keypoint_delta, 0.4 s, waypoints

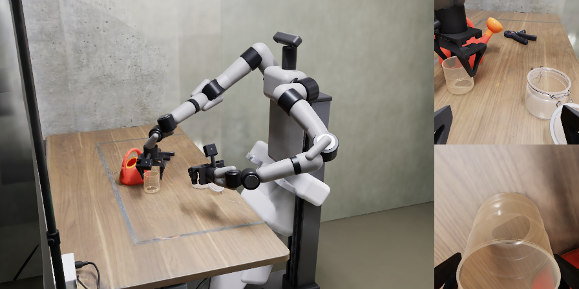R -266 784 1764, 0 100 0, -100 0 8, 72. L -62 690 1627, -50 14 86, 86 -1 50, 89. Camera 839, 0 34 94, 100 0 0

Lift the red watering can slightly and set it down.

R492429513503501487490499500 L500500500504500502496500498
